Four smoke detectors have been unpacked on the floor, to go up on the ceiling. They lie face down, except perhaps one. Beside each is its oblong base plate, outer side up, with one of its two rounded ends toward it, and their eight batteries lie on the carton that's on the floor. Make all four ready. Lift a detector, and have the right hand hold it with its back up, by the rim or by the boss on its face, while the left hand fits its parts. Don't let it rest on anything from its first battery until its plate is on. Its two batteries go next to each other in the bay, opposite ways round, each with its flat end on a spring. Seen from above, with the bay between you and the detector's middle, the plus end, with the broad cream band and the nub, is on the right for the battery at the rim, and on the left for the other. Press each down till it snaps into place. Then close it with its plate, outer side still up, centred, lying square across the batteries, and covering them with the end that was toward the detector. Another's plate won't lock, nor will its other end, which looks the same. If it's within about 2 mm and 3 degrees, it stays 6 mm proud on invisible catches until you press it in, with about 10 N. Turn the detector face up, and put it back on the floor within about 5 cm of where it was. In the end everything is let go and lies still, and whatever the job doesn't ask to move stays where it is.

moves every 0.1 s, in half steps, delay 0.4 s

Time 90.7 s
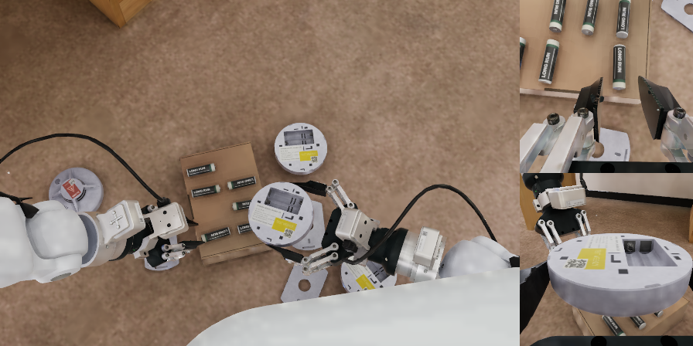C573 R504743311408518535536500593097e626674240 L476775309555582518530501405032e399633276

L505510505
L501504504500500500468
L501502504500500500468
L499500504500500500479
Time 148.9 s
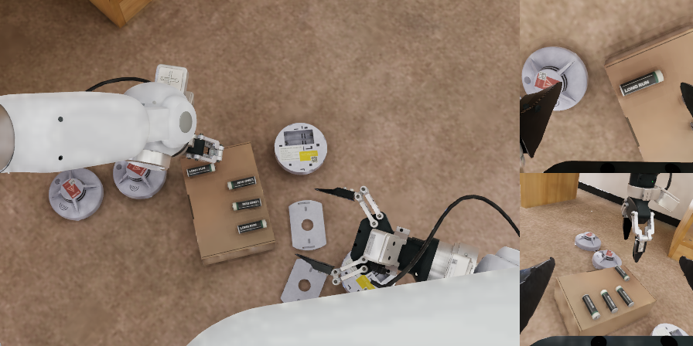C573 R514741307408517536531474591097e632668237 L468772343503599516598500482098e423627295

R524488489 L575494497510500498500
R524488491500502500500 L574494495509500497500
R524486491e513480482 L571496496509500497500e519542495
R522482489e511480481 L571498496510500498500e518552490
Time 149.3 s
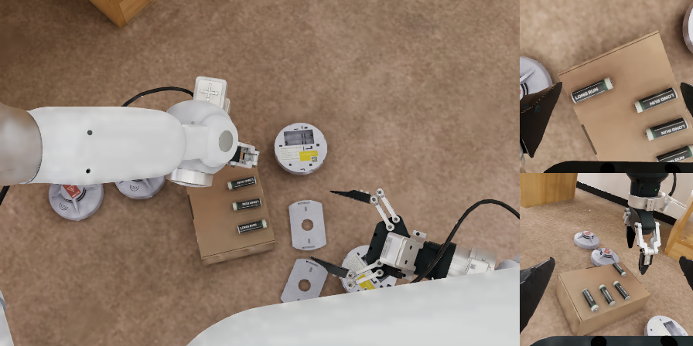C573 R520738305409517537532474591097e636663235 L484771343504597524598500481098e427633296

R524482491500504502500 L574500495510500498500
R522482491 L569514500510500498500
R522484491 L562528505510500498500e534562487
R519482495 L548534505508498499500e527568480
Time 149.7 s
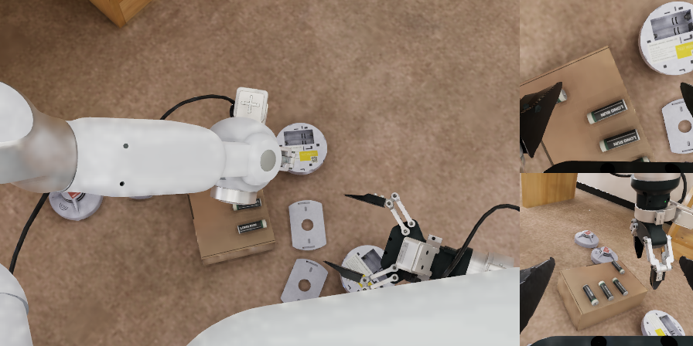C573 R525736304409518538533474591097e638659233 L499770343505595532598501481098e432639297

R513488496 L528522502
R509490495 L511522506504500499500
R509490495 L501530510506500499500
R509490497e504492484 L500536502e502548474
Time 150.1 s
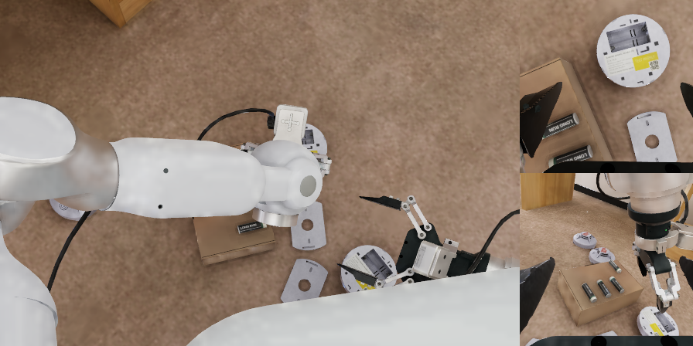C573 R529733302409517539534474590097e641655232 L513773343507592539598500481098e439648296

R507492497e503494482 L501528504502498500500e496548471
R506492499 L495522505
R504492499500502500500 L493518503502498500500
R504494499 L499516504
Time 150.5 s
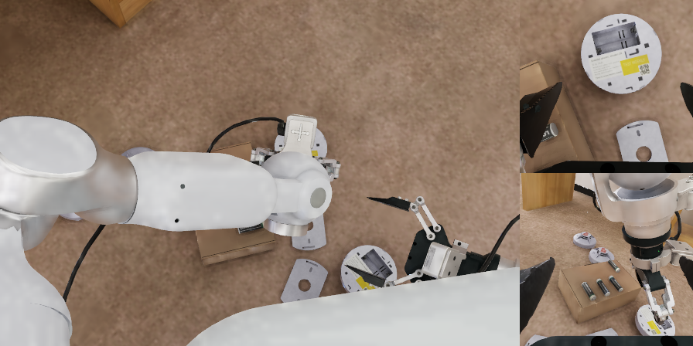C573 R531731301409517539534474590097e642652232 L516777344509590542598500481098e442654294

R503494496 L502518500e501528482
R503494496 L500516502502500500500e497532477
R502494498e498500486 L494516501
R500496500e498504486 L490510502
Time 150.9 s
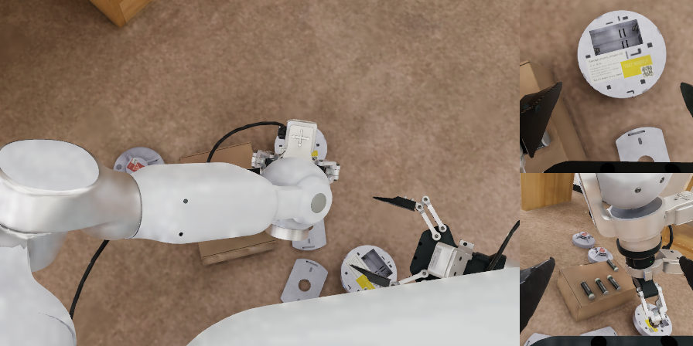C573 R533730301410517540535474590098e643651230 L517782344509590543598500481098e442661290

L493504503
hold
L496502501
hold
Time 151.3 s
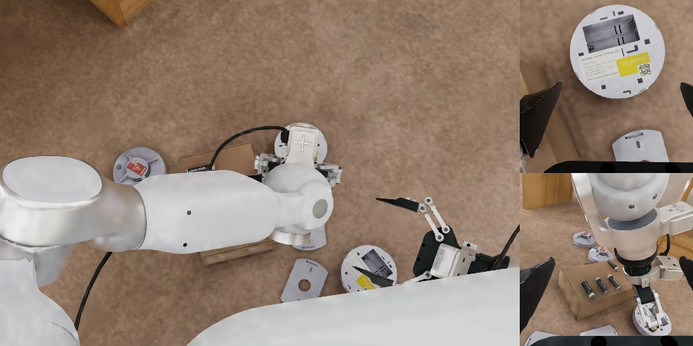C573 R534730301410518539534474590098e643650229 L518785344509589544598500481098e443665287

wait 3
L500520502
L501540506502502500500
L501548504
L499546506e522540473
L501528520e520532477
L506512529
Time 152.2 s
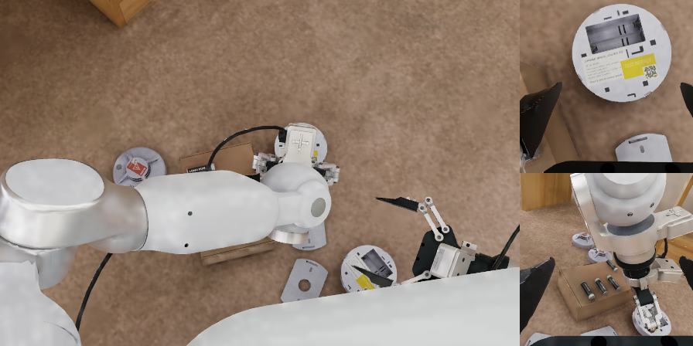C573 R534729301410517540535474590098e643650229 L517787345509589544598500481098e444667286

L508498540
L507498535
L502498527e511510492
L504498517e506514489
